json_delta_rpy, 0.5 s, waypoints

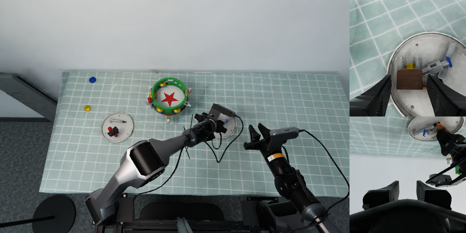R 283 -245 173, 90 17 -40, -19 98 0, 29. L 368 -114 32, 52 -28 -81, -48 -88 0, 48. Camera 36 50 851, 39 1 -92, 2 -100 0

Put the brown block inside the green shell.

{"right": {"grip": 0.30}, "left": {"position": {"x": -0.1, "y": -0.2, "z": 0.0}, "rotation": {"roll": 0.0, "pitch": 0.0, "yaw": 0.2}, "grip": 0.38}}
